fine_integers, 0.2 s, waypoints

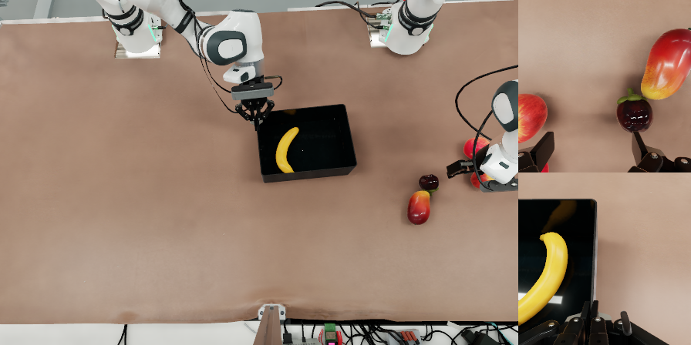R 416 -20 91, 60 9 -80, 15 -99 0, 6. L 572 613 111, 0 -3 -100, 12 -99 3, 84. Camera 889 57 1028, -31 -6 -95, -5 100 -5
41635,-2011,9094,-29268,-2199,-9842,585,57238,61286,11109,31014,1839,15,8388

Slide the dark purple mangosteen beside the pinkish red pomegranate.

41651,-2021,9100,-29280,-2180,-9842,0,57645,58628,10747,31350,1997,-8,7676
